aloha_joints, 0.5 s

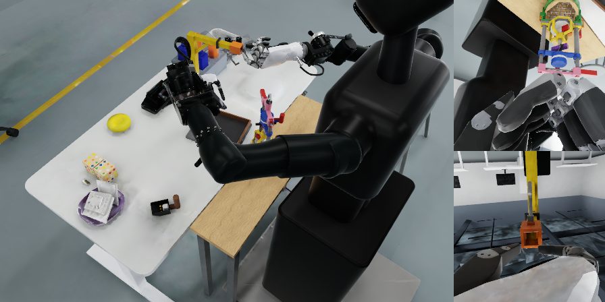R joints 34 -19 56 108 128 -19 10, 433 -10 428, 97 23 -3, -23 97 5, 20, tips -15 123 191, -16 171 200, -26 128 150, -48 134 143, -69 139 137. L joints -93 53 -6 -80 76 -47 -26, 374 160 361, -59 -47 -66, 71 -70 -13, 36, tips 58 127 193, 60 186 202, 60 135 146, 80 139 136, 101 145 128. Camera -145 775 1143, 40 -48 -78, -77 -64 0
[-1.624, 0.932, -0.105, -1.397, 1.330, -0.824, -0.455, 0.37, 0.058, 0.127, 0.193, 0.060, 0.186, 0.202, 0.060, 0.135, 0.146, 0.080, 0.139, 0.136, 0.101, 0.145, 0.128, 0.600, -0.332, 0.985, 1.890, 2.238, -0.331, 0.170, 0.21, -0.015, 0.123, 0.191, -0.016, 0.171, 0.200, -0.026, 0.128, 0.150, -0.048, 0.134, 0.143, -0.069, 0.139, 0.137]

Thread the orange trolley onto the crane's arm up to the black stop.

[-1.624, 0.932, -0.105, -1.397, 1.330, -0.824, -0.455, 0.42, 0.058, 0.127, 0.192, 0.060, 0.185, 0.201, 0.060, 0.135, 0.146, 0.080, 0.139, 0.136, 0.101, 0.145, 0.128, 0.619, -0.319, 0.985, 1.856, 2.240, -0.342, 0.162, 0.20, -0.015, 0.123, 0.191, -0.016, 0.171, 0.200, -0.026, 0.128, 0.150, -0.048, 0.134, 0.143, -0.069, 0.139, 0.137]
